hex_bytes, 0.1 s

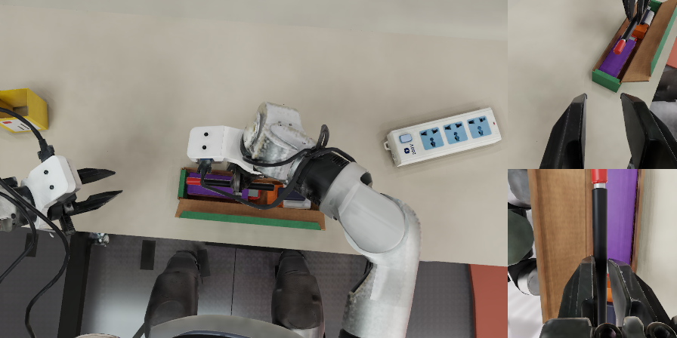R -22 764 129, -29 93 -24, 7 27 96, 9. L -198 707 117, 76 57 32, 40 -1 -92, 25. Camera 852, 0 98 19, 100 0 0

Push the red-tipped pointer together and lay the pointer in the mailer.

7E581E843800800800FFF800800800800800800AE9
